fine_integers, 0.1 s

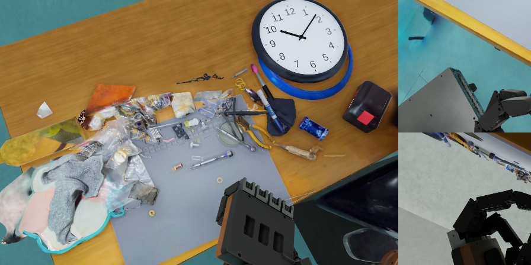R 397 -35 -5, 91 38 16, 41 -87 -29, 49, tips -92 -72 150, -116 -136 143, -76 -139 150, -37 -91 43, -18 -109 36. L 423 -22 53, -27 17 -95, 95 19 -24, 33, tips -95 78 145, -92 109 144, -70 128 141, -37 90 43, -18 109 35. Camera 444 150 760, 29 -12 -95, -10 -99 10
39690,-3491,-461,-17612,-830,-19408,4859,-9193,-7247,14983,-11600,-13620,14325,-7644,-13881,15018,-3727,-9051,4289,-1828,-10879,3584,42289,-2152,5270,-18218,-21553,641,3312,-9550,7813,14493,-9206,10878,14405,-6997,12770,14113,-3671,9041,4262,-1838,10935,3517

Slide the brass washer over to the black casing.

39687,-3485,-445,-17602,-841,-19417,4741,-9191,-7202,15023,-11606,-13637,14350,-7596,-13819,15016,-3766,-9078,4226,-1849,-10894,3550,44922,-1759,4766,-18123,-21653,556,3248,-9526,7836,14466,-9218,10883,14378,-7006,12786,14125,-3680,9055,4265,-1871,10956,3455
